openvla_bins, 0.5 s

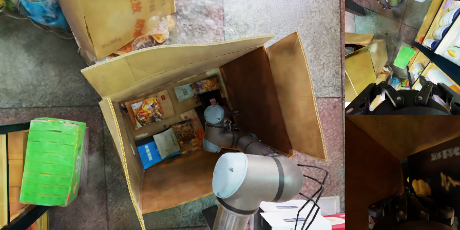R 293 -2 1266, 41 0 91, -88 25 40, 0. L -375 422 512, -25 -43 87, -93 36 -9, 87. Camera 1352, 8 2 -100

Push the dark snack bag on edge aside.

110 134 128 122 109 127 0 128 128 128 128 128 128 254
